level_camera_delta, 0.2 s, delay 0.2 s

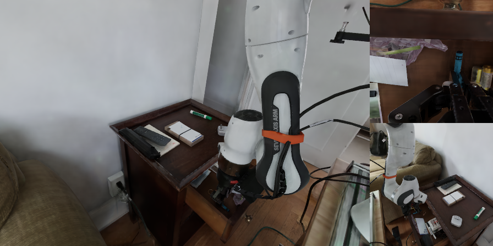R 170 539 385, -1 100 -1, -71 -2 -70, 7. Camera 451, 4 52 86, 100 -9 0

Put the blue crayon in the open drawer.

R503506502501502499493
